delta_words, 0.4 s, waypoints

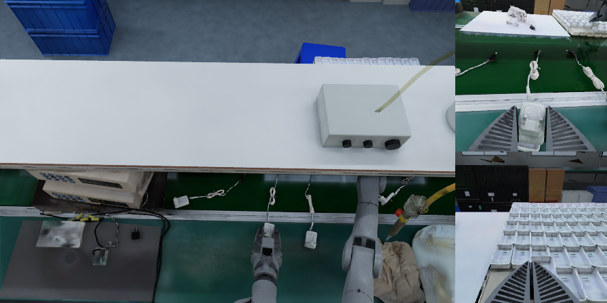R 501 1202 765, 2 46 89, 100 0 -2, 1. L 147 1223 299, 15 59 79, 99 -8 -13, 42. Camera 1278, 0 89 46, 100 0 0

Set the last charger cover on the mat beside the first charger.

R cw 1 close 1 L down 2 near 2 tipaway 0 close 42
